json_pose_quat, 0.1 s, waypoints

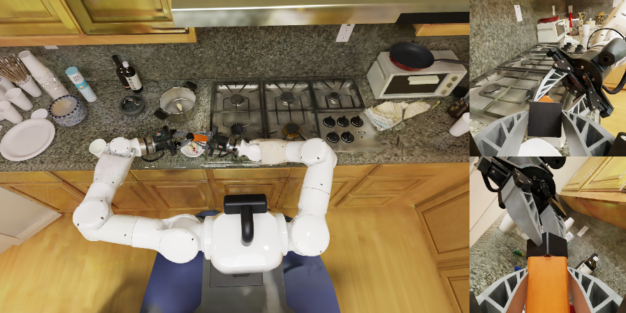R 485 214 143, 25 97 4, 71 -21 67, 34. L 470 245 165, 40 -87 -30, -92 -38 -12, 30. Camera -160 18 1092, 49 1 -87, 0 -100 -2
{"right": {"position": [0.485, 0.214, 0.143], "rotation": [0.209, -0.359, -0.592, -0.691], "gripper": 0.034}, "left": {"position": [0.470, 0.245, 0.165], "rotation": [0.287, 0.649, -0.477, 0.519], "gripper": 0.030}}

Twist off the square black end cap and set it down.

{"right": {"position": [0.487, 0.213, 0.143], "rotation": [0.206, -0.357, -0.592, -0.693], "gripper": 0.021}, "left": {"position": [0.470, 0.252, 0.168], "rotation": [0.273, 0.627, -0.511, 0.521], "gripper": 0.016}}
